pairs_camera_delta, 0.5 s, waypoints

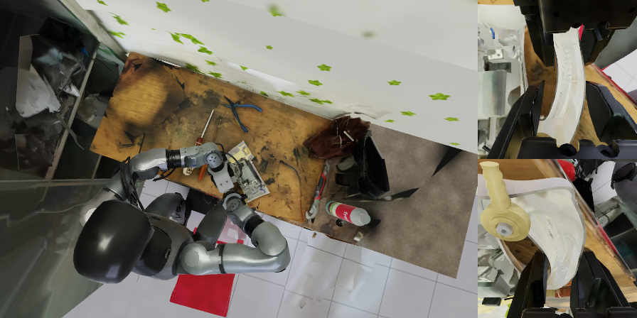R -33 119 904, -16 -21 96, -87 49 -4, 27. L -43 90 895, 25 64 73, -91 41 -4, 41. Camera 940, 0 -7 -100

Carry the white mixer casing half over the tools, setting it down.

R: position x=+0 y=+0 z=+0 rotation rx=+0.0 ry=-0.1 rz=+0.1 grip=-27 | L: position x=+0 y=+2 z=+1 rotation rx=+0.0 ry=+0.0 rz=+0.3 grip=-5
